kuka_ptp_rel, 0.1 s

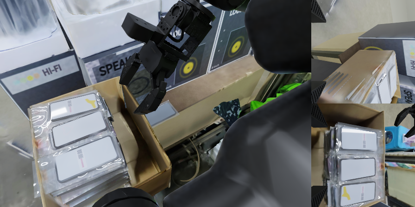R joints -75 -30 63 -119 -88 70 -3, 351 118 363, 6 63 -77, 100 -9 0, 108. L joints 30 27 65 -103 9 22 -86, 265 548 254, 71 -42 -57, -49 -87 4, 108. Camera 15 210 778, 55 -29 -78, -50 -87 -2

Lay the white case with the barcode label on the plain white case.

END
